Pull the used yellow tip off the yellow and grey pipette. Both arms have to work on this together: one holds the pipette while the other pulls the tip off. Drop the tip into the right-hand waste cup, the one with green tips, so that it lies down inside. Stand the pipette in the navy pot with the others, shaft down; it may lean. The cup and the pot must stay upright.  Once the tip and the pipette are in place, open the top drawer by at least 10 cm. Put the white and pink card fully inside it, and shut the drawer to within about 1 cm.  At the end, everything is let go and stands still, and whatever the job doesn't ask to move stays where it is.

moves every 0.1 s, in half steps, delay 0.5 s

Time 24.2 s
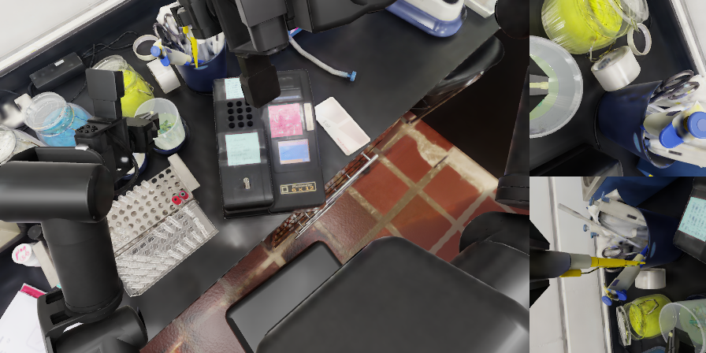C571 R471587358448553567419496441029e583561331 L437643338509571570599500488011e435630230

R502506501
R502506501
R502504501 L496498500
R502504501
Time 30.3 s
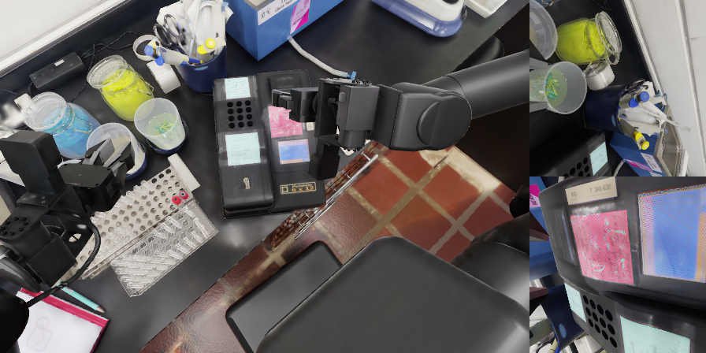C571 R515634342458568560409464478044e623586314 L433621310510550586599500488031e418623192

R612542453468526512500e541430349
R613544454467526514500e520424355
R613544458469526510500
R617548460469528510500
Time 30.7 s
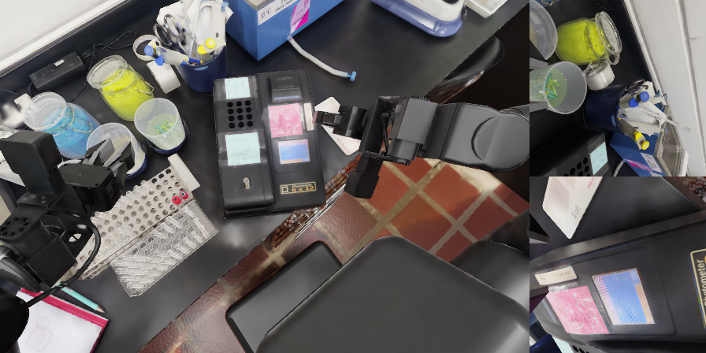C571 R538643332460577550412452504040e640579290 L433621310510550586599500488031e418623192

R593562465470526513500
R578578471469526510500
R548588476472520509500
R526594482476516510500e507518566
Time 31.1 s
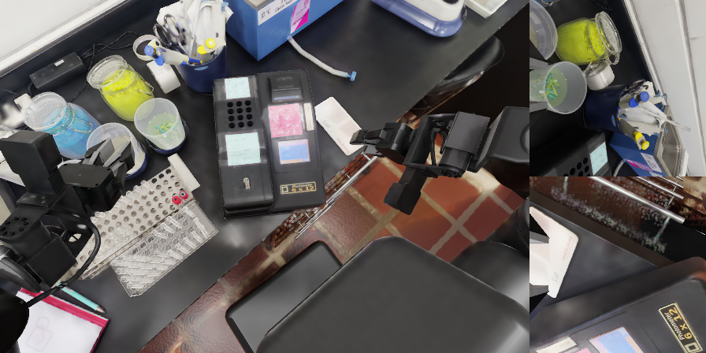C571 R562653321458583537423446534040e647568262 L433621310510550586599500488031e418623192

R511582488480514507500e505520569
R511570488482510504500
R505544491491506504500
R505528496495504502500
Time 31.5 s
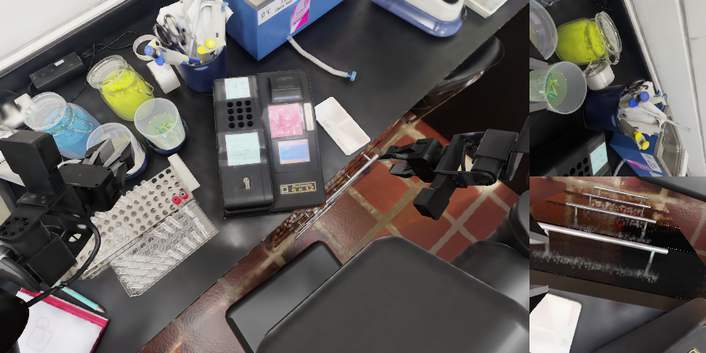C571 R575668317456586527435449556040e647566258 L433621310510550586599500488031e418623192

R501514498
R501504503
hold
hold
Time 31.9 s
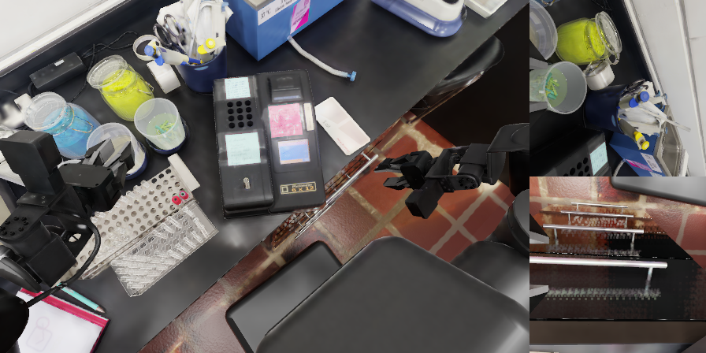C571 R576680315454586522441452565040e647569266 L433621310510550586599500488031e418623192

R498508503500500500495
R496514507500500500495
R489532515500500500494
R484546521
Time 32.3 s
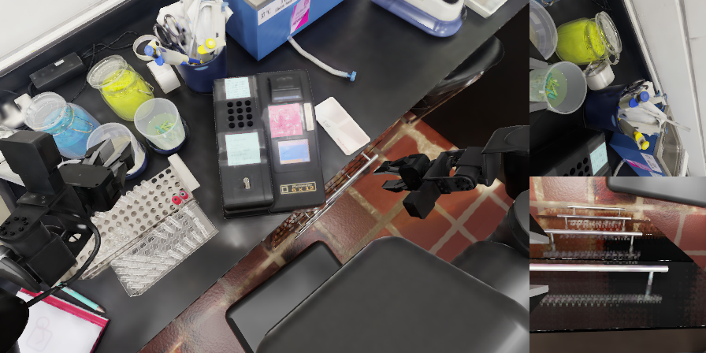C571 R576681315455587521441453566039e647571269 L433621310510550586599500488031e418623192

R476560526499500502493
R475570532499500502494
R475566527500500500493
R478558520501500498495
R480546512500498500495
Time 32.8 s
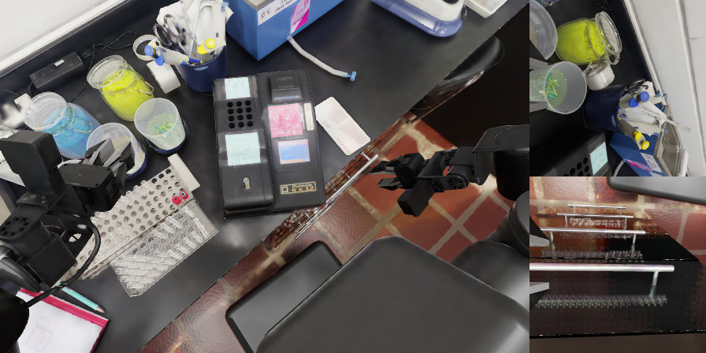C571 R574689318454586521442453566032e646576278 L433621310510550586599500488031e418623192

R482538508
R490526506
R492516502
R502508497
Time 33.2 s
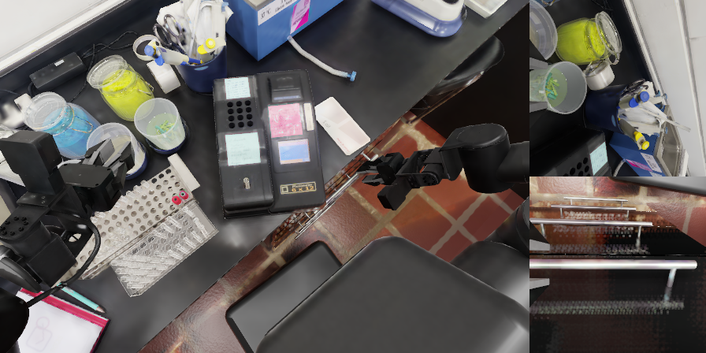C571 R569700323454586522442452567025e642583290 L433621310510550586599500488031e418623192

R508502491
R516502484
R517502478
R525502468
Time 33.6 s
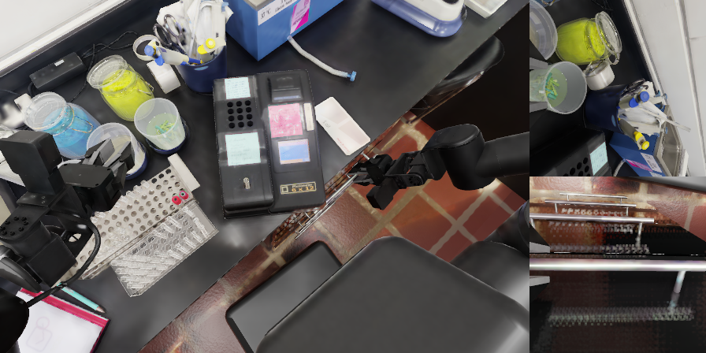C571 R566706324454586521442452566023e639587297 L433621310510550586599500488031e418623192

R533504457
R546508443495502497500e509478484
R552508435495502497500e509474484
R560508426495500497500
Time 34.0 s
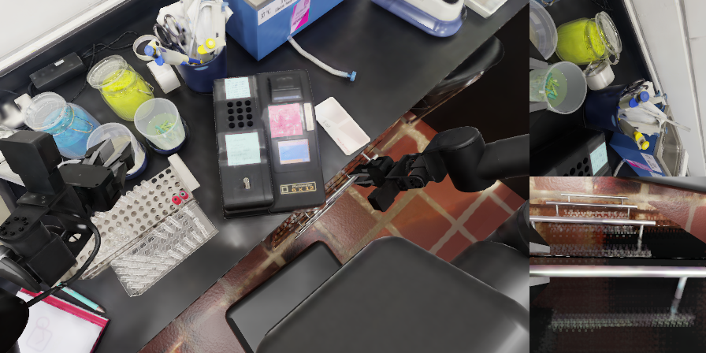C571 R568705323453585523442451565023e640586295 L433621310510550586599500488031e418623192

R565508422495500497500
R567508418493500496500
R568508416493502496500
R568508416495502497500
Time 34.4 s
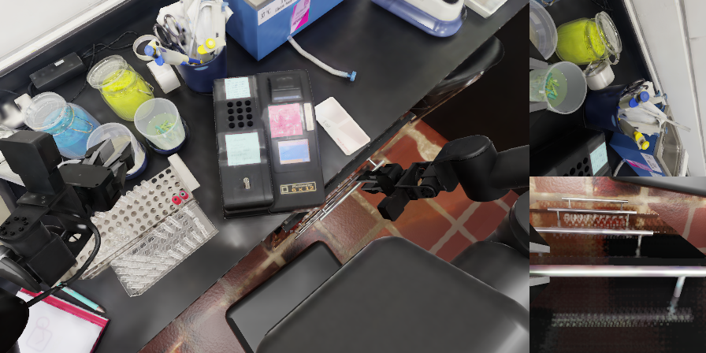C571 R575705315453585524443450565023e642583291 L433621310510550586599500488031e418623192

R567506418493500496500
R562506422493500496500e498484503
R558506429495500497500e494490510
R548506440495500497500
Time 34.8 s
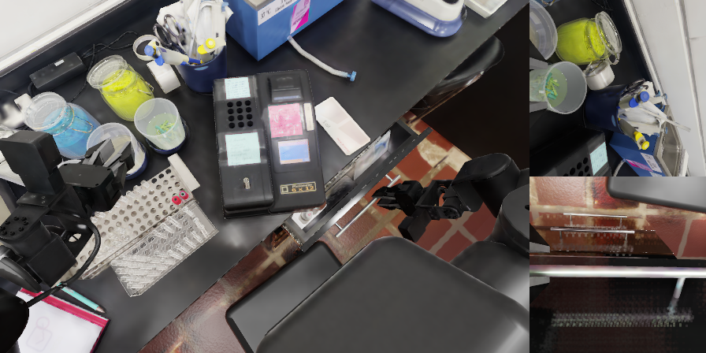C571 R585705303453585524443450565023e643579287 L433621310510550586599500488031e418623192

R541506447496500495500
R531506460496500495500
R524504470
R515502481
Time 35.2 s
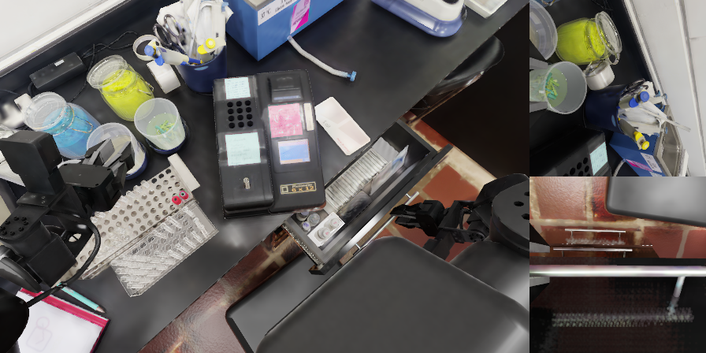C571 R596705291452585523443450565023e644576285 L433621310510550586599500488031e418623192

R509502489
R508502491
R508502491
R508502491
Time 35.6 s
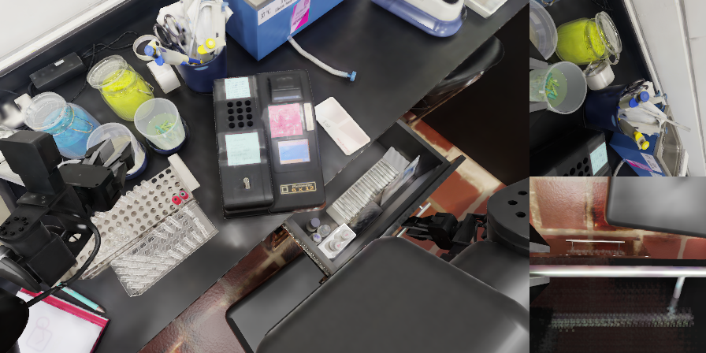C571 R601706285454586523442451566023e644575286 L433621310510550586599500488031e418623192

R507502492
R505502491
R505502491
R510492490
R516480488
R523456488
R527440488498498499500
R515410497500490496512
R500388509504484493512
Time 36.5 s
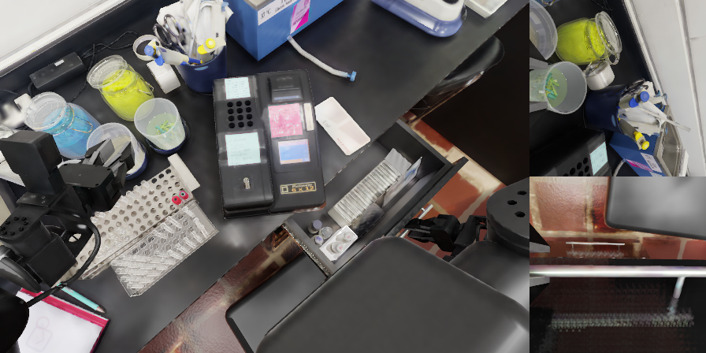C571 R602704283454586522442452566023e644571283 L433621310510550586599500488031e418623192

R489380515505480491518e447370468
R487382515503478490512e430374481
R475400525504472489515
R467418539505468487511
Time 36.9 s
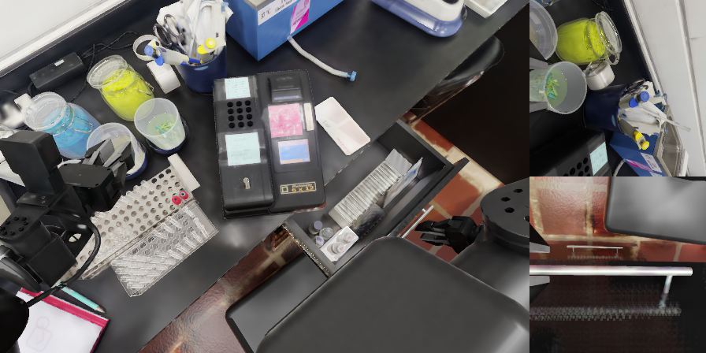C571 R606690281455587519438454563029e641556276 L433621310510550586599500488031e418623192

R446442559505462487513
R436462572507456483508
R425472580507452483511
R421478584507452483508e482500556
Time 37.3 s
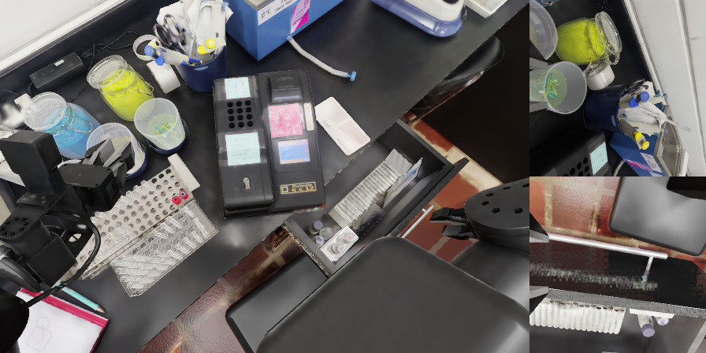C571 R602668285459590513424458550048e631536271 L433621310510550586599500488031e418623192

R417480586506450485511e486510570
R419480583504450484508
R420480588507450483511
R419480587509450484507
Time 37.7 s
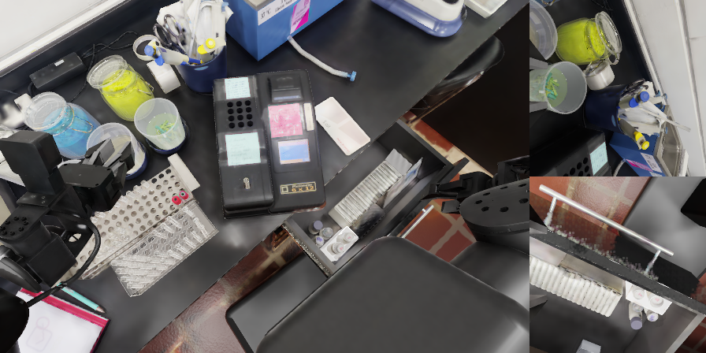C571 R590660300468595505408468524062e624529275 L433621310510550586599500488031e418623192

R417480586506452485519
R417480586506452485516
R424484581505456487511
R430486571504462489500
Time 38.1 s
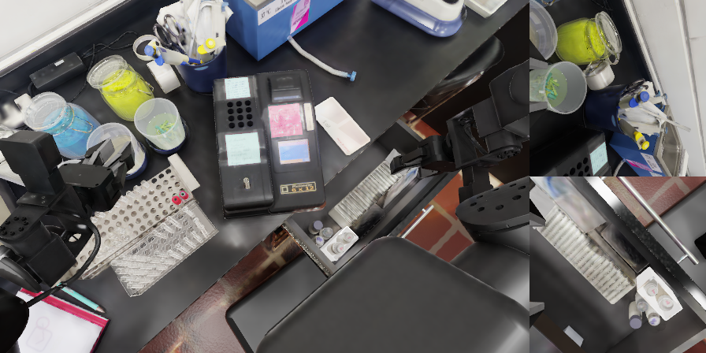C571 R575657317481598499402481489074e621534290 L433621310510550586599500488031e418623192

R444490555504470489500
R455494543503474490500
R473496528501482494500e459506528
R481498517502490497500e477506517
